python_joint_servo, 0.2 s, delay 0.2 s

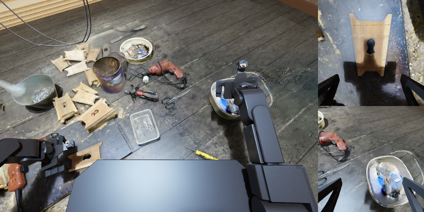R joints -6 11 0 -95 -1 1 45, 600 -274 303, 83 -9 -55, 0 -99 17, 99. L joints -6 -53 -22 75 2 -52 -17, 335 427 124, 8 -21 -98, -94 -35 0, 99. Torso joints 327. Base. Camera 217 24 769, 50 0 -87, 0 -100 0
right.servo_j([-0.100, 0.185, 0.004, -1.664, -0.021, 0.013, 0.783])
right.gripper.move(0.099)
left.servo_j([-0.102, -0.929, -0.376, 1.312, 0.036, -0.912, -0.302])
left.gripper.move(0.099)
torso.move(0.327)
base.move(0.000, 0.000, 0.000)

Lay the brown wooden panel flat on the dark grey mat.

left.servo_j([-0.111, -0.936, -0.372, 1.320, 0.037, -0.912, -0.303])
left.gripper.move(0.100)
